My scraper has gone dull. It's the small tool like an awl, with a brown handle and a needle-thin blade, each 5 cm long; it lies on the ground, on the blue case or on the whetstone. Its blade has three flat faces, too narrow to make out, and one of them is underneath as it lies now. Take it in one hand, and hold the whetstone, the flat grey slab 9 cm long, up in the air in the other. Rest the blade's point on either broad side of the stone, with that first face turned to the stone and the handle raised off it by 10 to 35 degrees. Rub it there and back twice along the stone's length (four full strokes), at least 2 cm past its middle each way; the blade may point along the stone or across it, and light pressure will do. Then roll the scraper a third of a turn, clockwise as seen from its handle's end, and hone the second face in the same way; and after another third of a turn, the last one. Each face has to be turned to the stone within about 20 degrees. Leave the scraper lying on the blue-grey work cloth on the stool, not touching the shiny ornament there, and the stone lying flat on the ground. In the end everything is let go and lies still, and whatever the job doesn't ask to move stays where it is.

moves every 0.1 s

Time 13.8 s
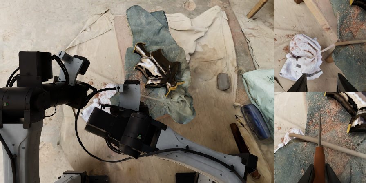C567 R494650307501568573600497502013 L465642313542578546588477459036

R497511501
R498509501
R498509501
R499510501
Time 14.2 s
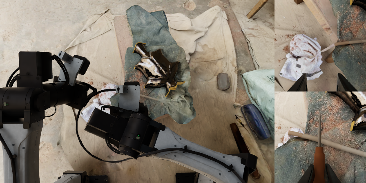C567 R494652307501568574600497502013 L465642313542578546588477459036

R499511501
R499511501
R499510501
R499510501
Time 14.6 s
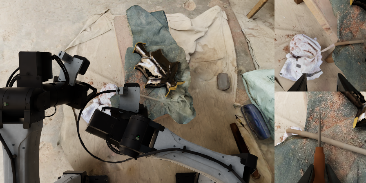C567 R493655307501568574600497502013 L465642313542578546588477459036

R499510500
R499510500
R499509500
R499511500
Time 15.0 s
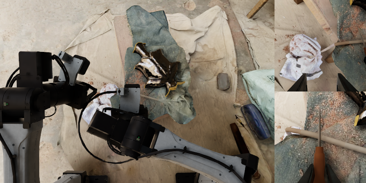C567 R493656307500567574600498502013 L465642313542578546588477459036

R500510500
R499510500
R500500500500500500490
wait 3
R500501500500500500514 L501500500500500500495
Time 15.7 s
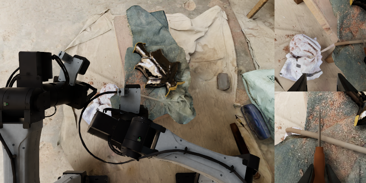C567 R493655307499567574600499502014 L465642313542578546588477459036

R500501500500500500508 L501500500500500500495
R500501500500500500506
hold
hold
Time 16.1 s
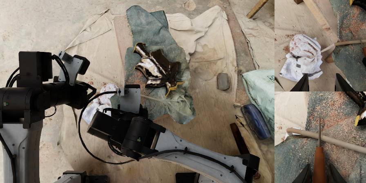C567 R493655307499567574600499502021 L465642313542578546588477459032

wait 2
R501501500500500500506
R501501500500500500507
R501501500500500500505
hold
